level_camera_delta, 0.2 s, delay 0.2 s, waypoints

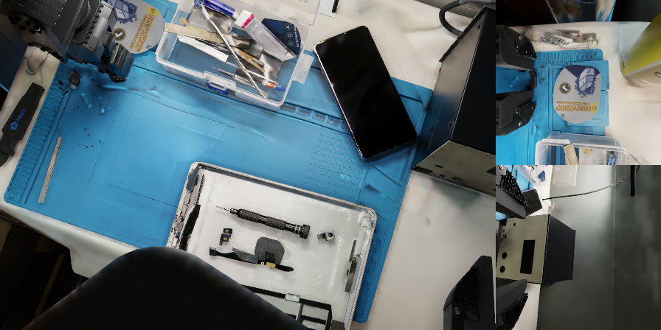R 265 627 32, 16 27 95, 99 -2 -16, 82. L -194 807 282, -6 100 2, 93 7 -35, 29. Camera 838, 0 98 18, 100 0 0

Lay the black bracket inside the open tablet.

R500500500500500500501 L529482472499500499497
